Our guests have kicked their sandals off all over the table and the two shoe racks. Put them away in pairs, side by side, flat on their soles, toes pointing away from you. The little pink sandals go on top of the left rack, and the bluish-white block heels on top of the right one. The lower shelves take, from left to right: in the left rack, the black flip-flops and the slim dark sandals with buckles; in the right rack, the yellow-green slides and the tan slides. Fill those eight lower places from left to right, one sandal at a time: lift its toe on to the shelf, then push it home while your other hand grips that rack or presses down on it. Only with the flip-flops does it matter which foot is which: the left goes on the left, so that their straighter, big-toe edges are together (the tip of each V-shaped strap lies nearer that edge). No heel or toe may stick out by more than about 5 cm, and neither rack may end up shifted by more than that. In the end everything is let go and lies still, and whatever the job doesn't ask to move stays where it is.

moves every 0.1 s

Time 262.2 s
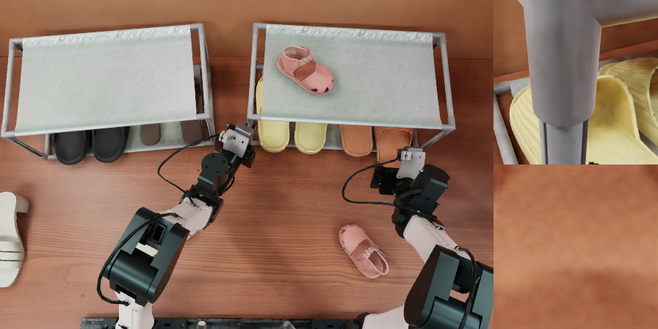C574 R601735318507565575600500490090 L502712338550513586587499450011

R498506495510499504500
R498512493501499505500
R498515494498499505500
R501512497498499504500
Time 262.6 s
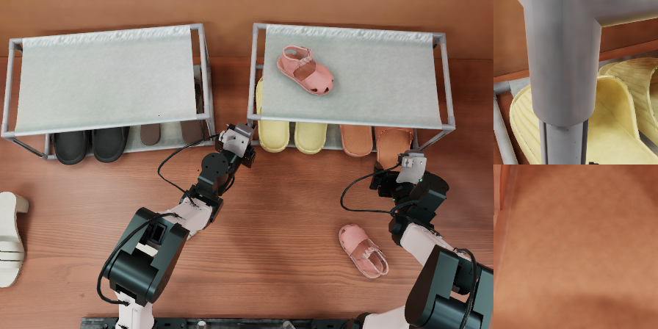C574 R600735317506560580600502491090 L502712338550513586587499450011

R501512496498499503500
R501513496497500503500
R501512497497500502500
R501508498
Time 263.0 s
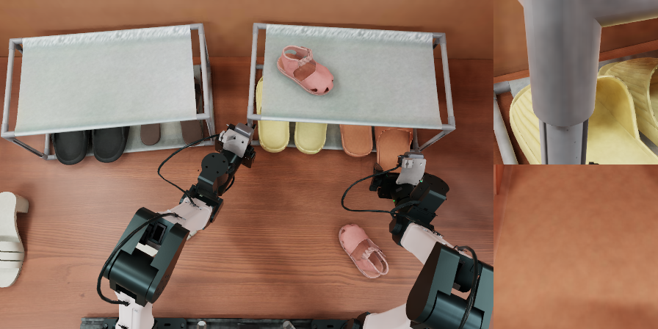C574 R600737317505561579600504491090 L502712338550513586587499450011

R501504499
hold
hold
hold
hold
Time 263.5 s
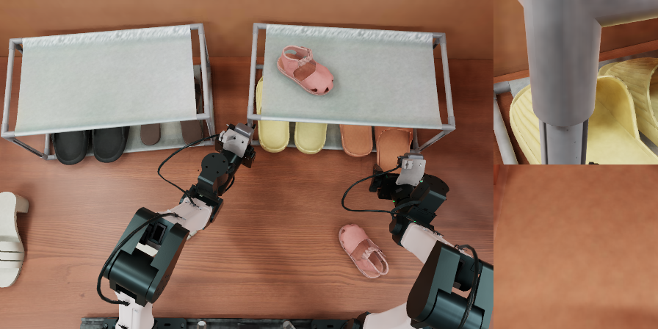C574 R600738316504562579599505491090 L502712338550513586587499450011

hold
hold
R501499501501500500473
R501499501501500500473
R500499501501500500482
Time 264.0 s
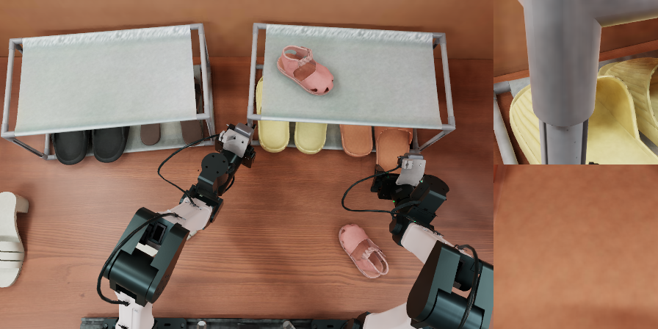C574 R600738316504562579599505491082 L502712338550513586587499450011

R500499501500500500482
R500499501500500500482
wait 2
R500494503497500500490
R501488505494500500490
R501484511494500500490
R502482515496500498490
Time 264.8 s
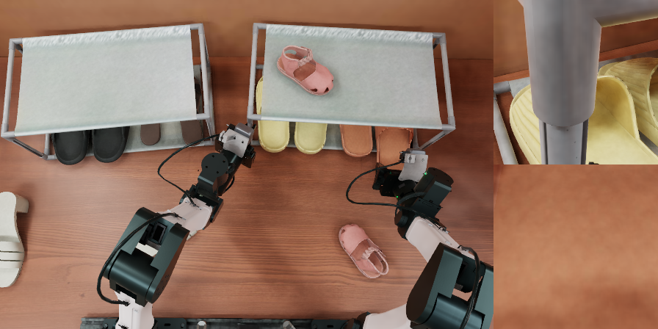C574 R601737317502568573599508491082 L502712338550513586587499450011

R503486523500500497490
R502490528503500496490
R501493524503500497490
R500493523504500497490
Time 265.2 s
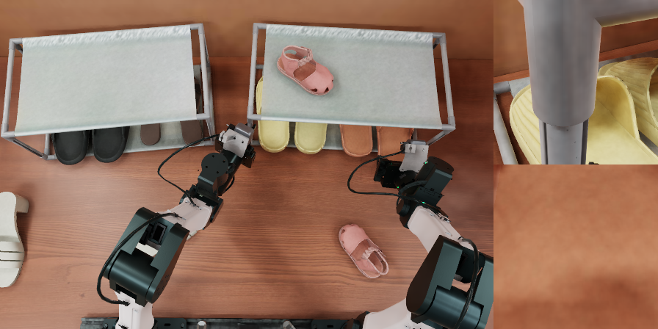C574 R602737322503569573599506490082 L502712338550513586587499450011

R500494522505500498490
R500495522505500498490
R499494520505500498490
R498493518505500498490
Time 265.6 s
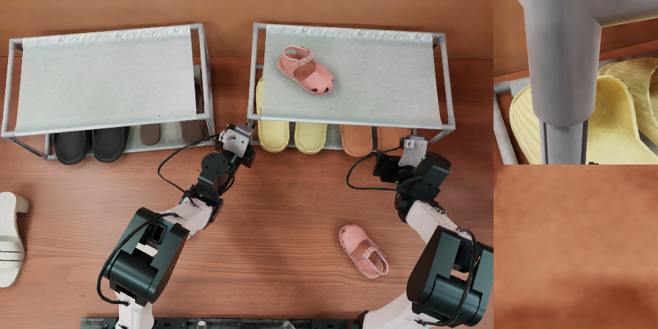C574 R603739327503567574599506491082 L502712338550513586587499450011

R498494517505500498490
R499492515505501498490
R499494514506500498490
R499496514508500498490
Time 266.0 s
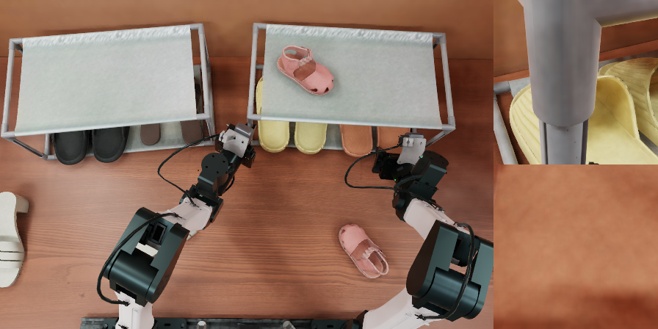C574 R603739330504564577599505491082 L502712338550513586587499450011

R498496511507500499490
R497498506504500500490
R497498503
R497499502
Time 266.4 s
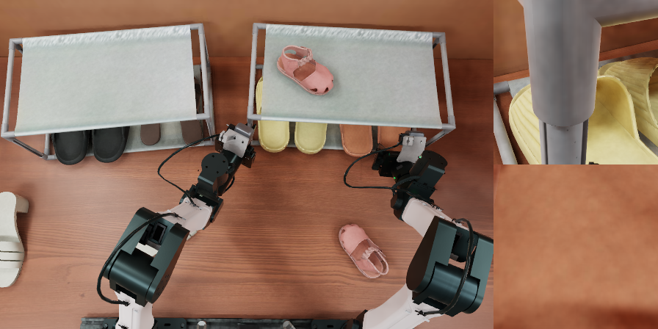C574 R603739332504560580599505491082 L502712338550513586587499450011

R497498502
R497498502
R497499501
R497499501
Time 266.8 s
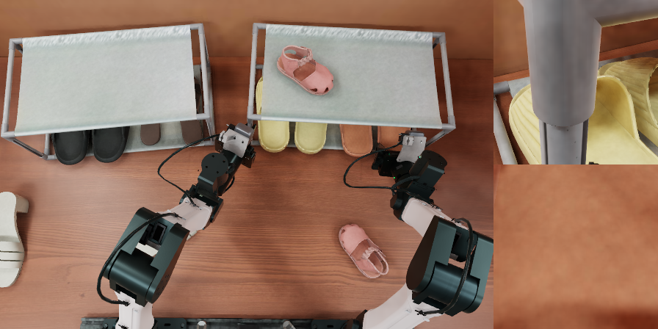C574 R603739332504560580599505491082 L502712338550513586587499450011

R498499500
hold
hold
hold
R500499500500500499514 L500499500500500500535
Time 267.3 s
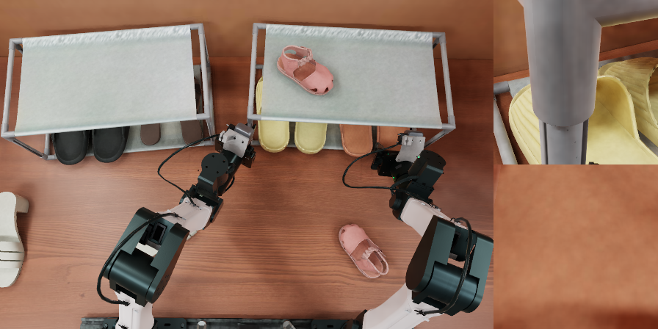C574 R603739332505560580599505491083 L502712338550513586587498450017

R499499500500500499511 L500500500500500500535
R500499500500500500509 L499499501501500500523
L498498501
L498499501
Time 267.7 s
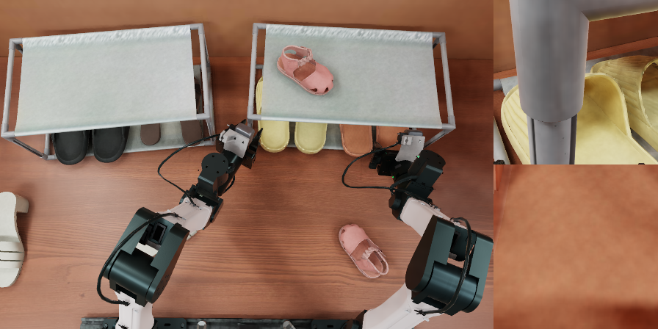C574 R602738332505559581599505491092 L503712338551513585586497449045

L498499501
L497499501
L498500501
R500498492 L495500494
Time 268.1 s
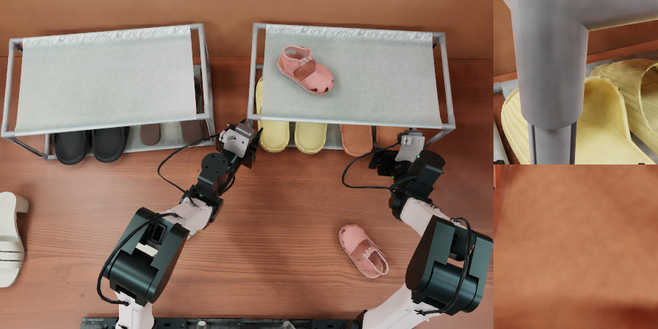C574 R602739332504559580599505491092 L503712337551513585586497449045

R500495486 L492499488
R499488473 L486496476499500502500
R499479467 L481486469499500502500
R501471466 L480475468501501502500
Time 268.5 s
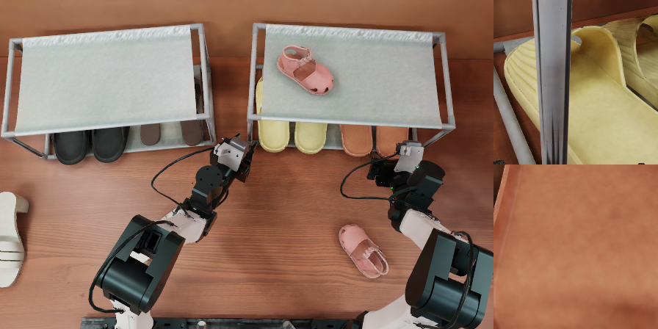C574 R600737323505562579599506490092 L498716328551519584586497449045

R500471470499496497500 L478476473497502505500
R495476472494492496500 L476484476492504510500
R491479474493489495500 L475484477491505511500
R489479476493488494500 L477481478493506510500
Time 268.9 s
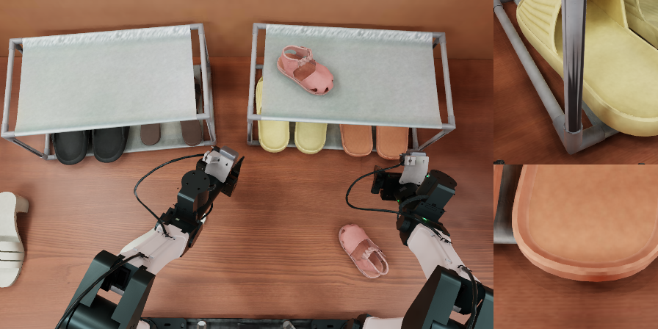C574 R598731312501570572600504494092 L490714319550537578585500447045

R488482475493487494500 L478482478493507510540
R487482476492486494500 L478486477492507511540
R488481477493486494500 L478486478493507511521
R489479480494486493500 L479483480494507510500
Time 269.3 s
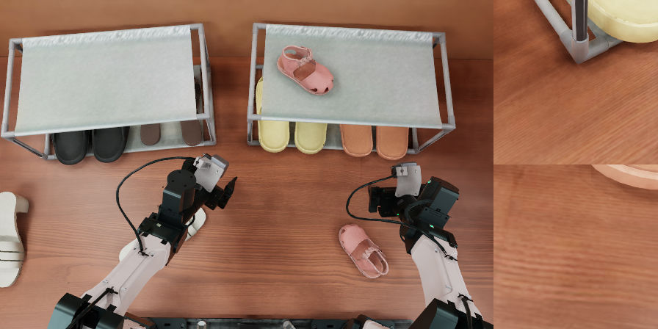C574 R592729300494581558600503505092 L482716309547558567581502442086

R490475484496486493500 L479481483494507510500
R490473486497487493500 L480477486495507509500
R491473487497487493500 L481474488497507509500
R491474487496487492500 L481474488497507509500
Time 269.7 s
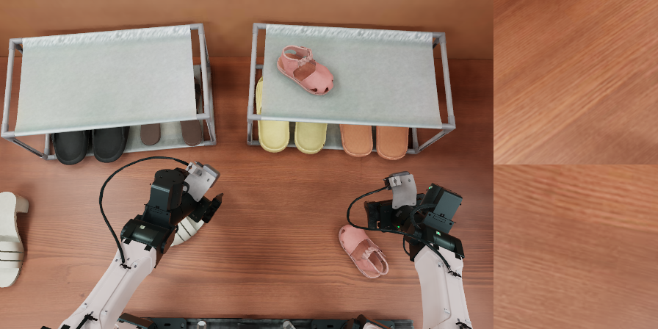C574 R587725290490588547599503516092 L474716300541574554578503437087

R490475486496486492500 L480476487496507509500
R490475486495486492500 L479477487496507509500
R490476485495486493500 L479478487496507509500
R490477486495486493500 L479479487495507509500
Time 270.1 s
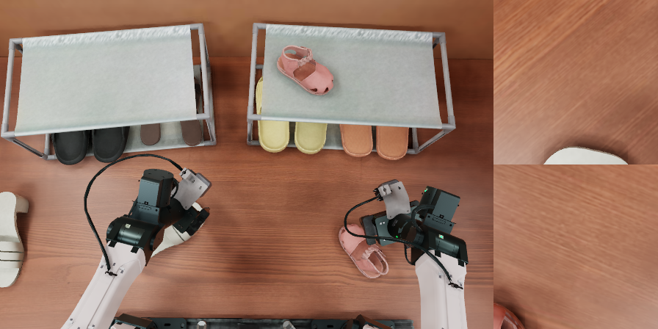C574 R581721281487593533596503528092 L466715292534586539573502432087

R490478485496487493500 L478480488495507510500
R490478485495487493500 L477481488495506510500
R490478484495487493500 L475482488495506511500
R491478484495487494500 L474484487494506511500
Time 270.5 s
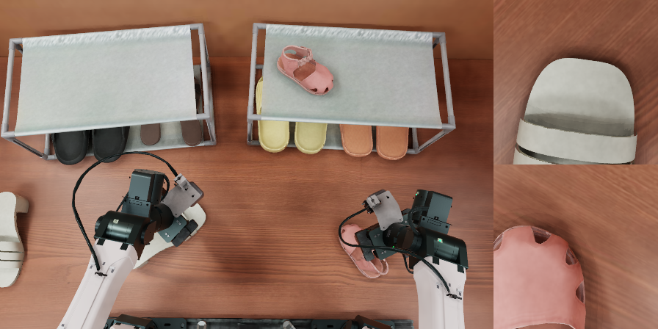C574 R576717271487597519592505539092 L459713284526594524569499428087

R491479483495487494500 L473484487494506512500
R490480483495487494500 L473486487493506512500
R495484493498490496500 L474488488493506511500
R500488503502494497500 L477491491494505510500
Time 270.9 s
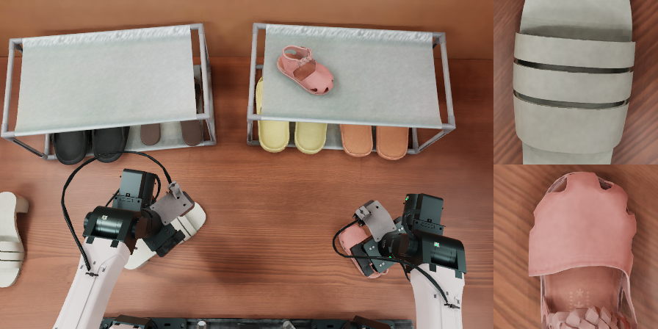C574 R573714264488599509587506548092 L452711277515598510565498424087

R502490507504496498500 L480492493495505509500
R501491507503497498500 L486493498498503506500
R501491507503498499500 L487493499499502505500
R501491507504498499500 L488493498498502504500
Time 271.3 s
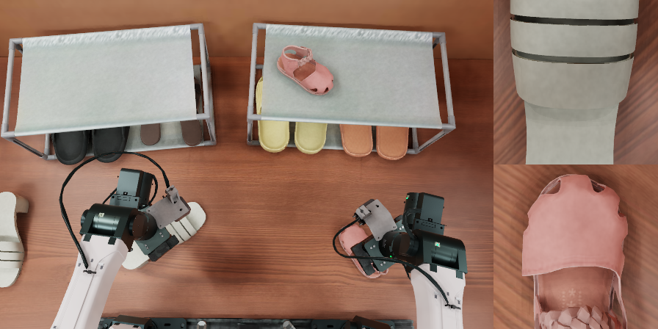C574 R573712265490599510587504550092 L448711274509600504562498422087

R500494505503498499500 L488492498498501504500
R500497503 L489493500498501504500
R500498502 L490493499498501504500
L490493499498501504500
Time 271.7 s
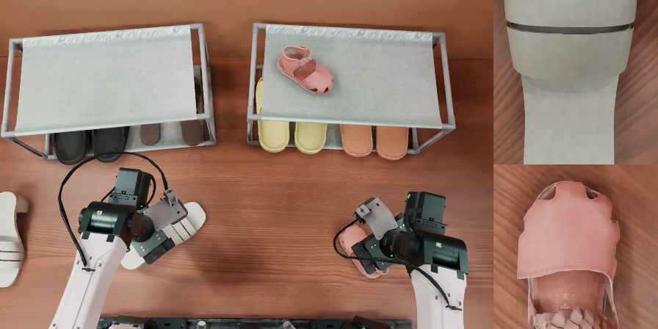C574 R573711266490599512586503551092 L446711272505600500561497421087

L490493499498501504500
L492493501
L494494503
L495494504
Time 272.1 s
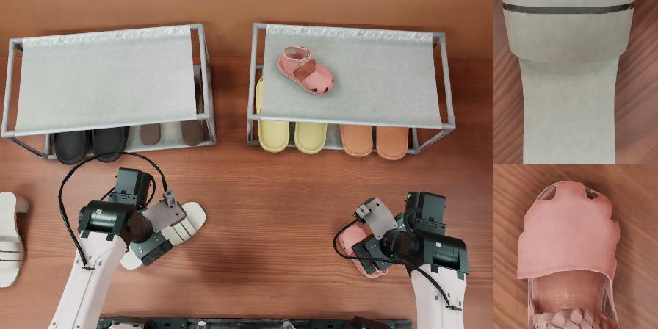C574 R573711266490599512586503551092 L444711271502600498560497420087

L496493504
L496493504
L496494504
L497496503
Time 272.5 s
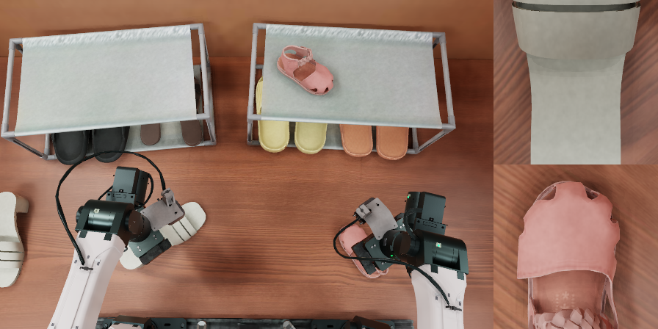C574 R573711266490599512586503551092 L444710272502600499560498420087

L498498501
L499498501
L500499501
hold
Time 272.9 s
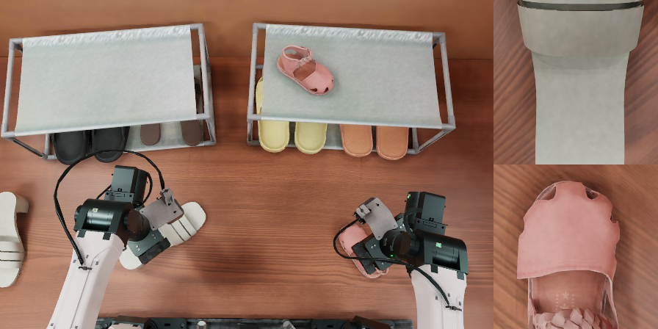C574 R573711266490599512586503551092 L443709272502600499560498420087

hold
hold
R499510500
R498520501
R497535499498501501500 L499515497
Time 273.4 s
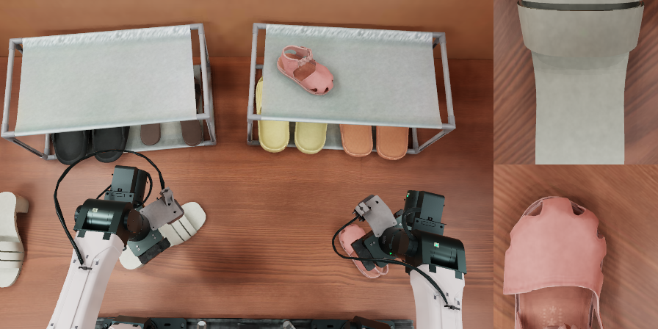C574 R573713269491598516585499552092 L443709273502600500560498420087

R496547493495502502500 L497530495
R496548492494502502500 L496538489
R495545490493503502500 L496536487
R495542490494503502500 L497533489498500500500
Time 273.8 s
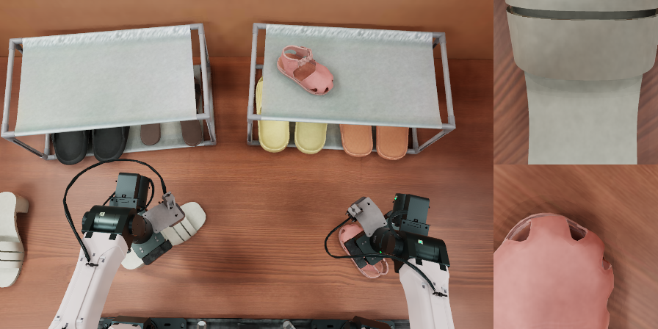C574 R573725270491598517585499552092 L442719272502600501561499420087

R496540490494503502500 L498532490
R496539489493503502500 L498532489
R496535488493503502500 L499529490497499500500
R496532488494503501500 L499525490497499500500
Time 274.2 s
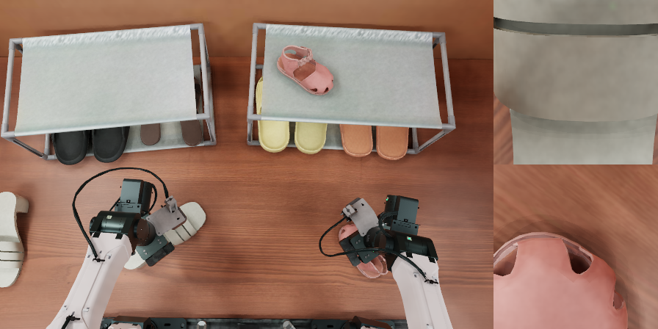C574 R572733271491598517586499551092 L442728271502600501561499421087

R496527488494502501500 L499521491
R497525487494502501500 L499519492
R498523487494502501500 L499516492
R497521487494502502500 L499515491
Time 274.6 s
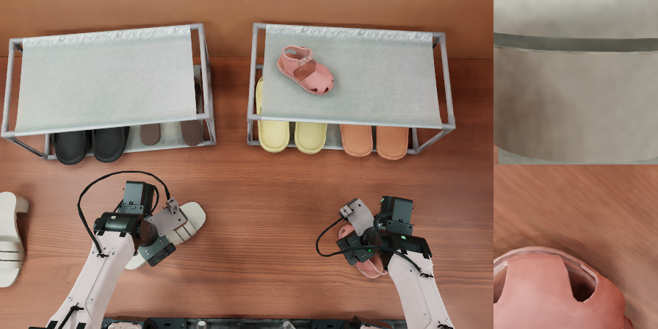C574 R572738271491598516586499551092 L442732271502600500561499421087

R497520487494502502500 L500513492
R497518487495502502500 L500512492
R497516487495502502500 L500510492
R497514487495502502500 L500508492
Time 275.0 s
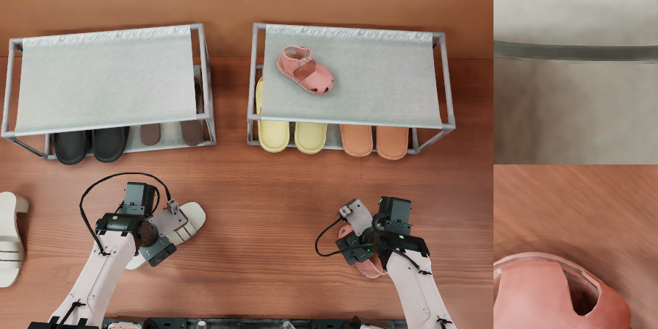C574 R572739272491598516586499551092 L442734271502600500561499421087

R497513487495502502500 L500507493
R497513487494502502500 L500506493
R497513487495502502500 L500506493
R498509490496502501500 L500505494
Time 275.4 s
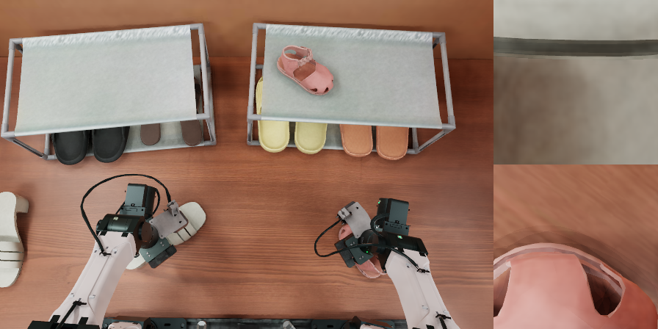C574 R572742270491599513586502550092 L442735270502600499561498421087

R498503494498502501460 L500501497499500500460
R499500495498501501460 L500497498500500500460
R499500495498501501474 L500497500500500500470
R500501496498501500481 L500497500500500500470
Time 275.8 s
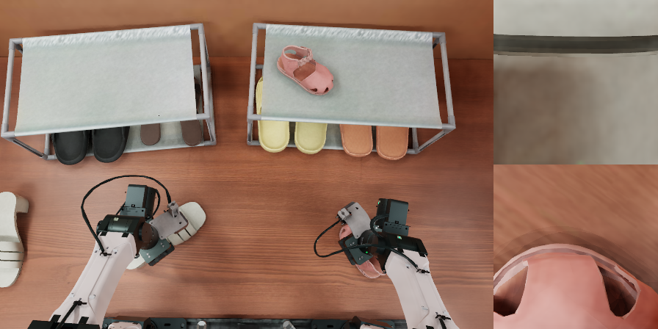C574 R571741269490599513587502550066 L442735270502600499561498421069

R500496497499501500481 L500492500500500500470
R500491497499501500482 L500487500
R501483498 L500480501
R501476500 L500473504
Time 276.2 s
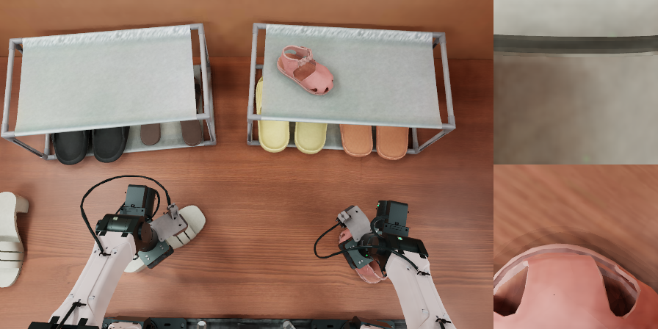C574 R570741265489599508587506549065 L441734267502600494561494421069

R503467509504500499490 L500466510505500500490
R504460517507500498490 L500460515508500499490
R504469517507500498490 L501468515508500499490
R504479515506500498490 L501479513507500499490
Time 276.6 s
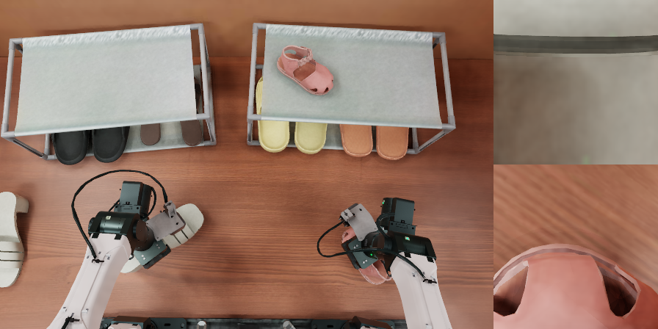C574 R571734266489599509587506549065 L441727267502600495561495421069

R503487511505500499490 L501486510506500499490
R503488510504500499490 L501488509505500499490
R503488510504500499490 L501488509505500500490
R503488510505500499490 L501488509505500500490
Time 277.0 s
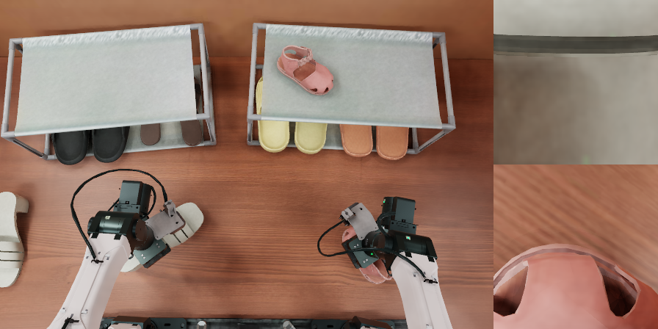C574 R571732267489599509587505549065 L441726268502600496561496421069

R502490509504500499490 L501489508505500499490
R502493505 L501492505503500500490
R501497502 L501496502
hold
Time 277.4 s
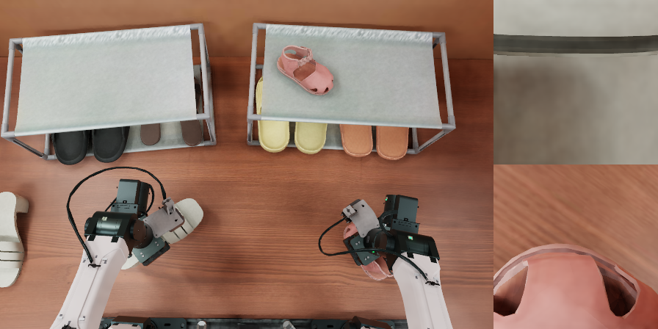C574 R571730269490599512587503549065 L441723270502600499561498421069

hold
hold
R496500504500503500490 L504500504500492500490
R490500508499507500490 L508501508500485499490
R483501513498512500490 L511501511499478499490
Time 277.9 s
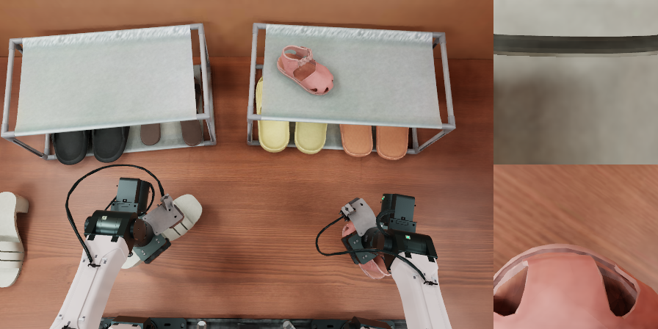C574 R569730270490599513588503547065 L442722271502600501568499426069

R480503516497517500490 L514504511497475499490
R478505519497521501490 L515505511497473499490
R477505522497525500490 L515505511498471499490
R476504522497526500490 L515505511498471499490
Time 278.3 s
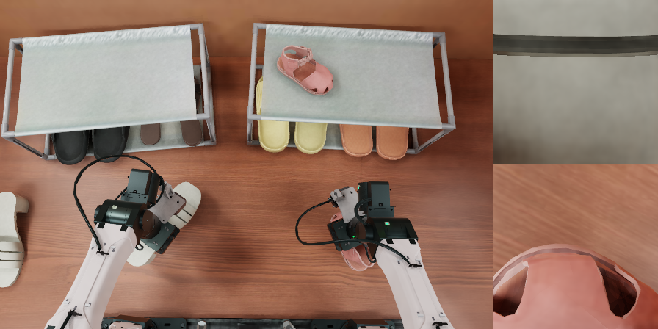C574 R561730276492599512595504532065 L446722275502600500584498445069

R475505522497527500490 L516505512498471499490
R476505522498528500490 L516505512498471499490
R476506523498528500490 L517505512499470499490
R476506522498528500490 L517506512499470499490
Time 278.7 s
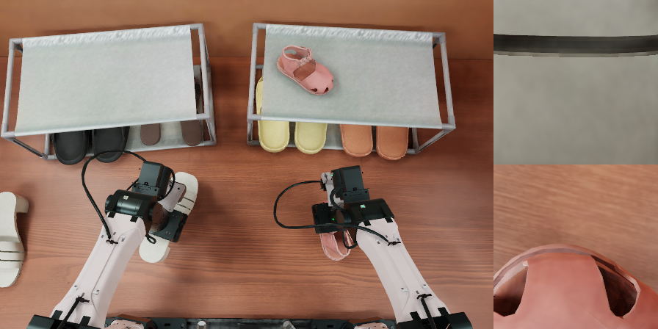C574 R552730283494599511599505509065 L450722279503600501595498470069

R475506522498527499490 L517506513499470499490
R475506521498527499490 L517507513499471499490
R475507520498527499490 L517507512499471499490
R476508519498527499490 L517507512498471499490
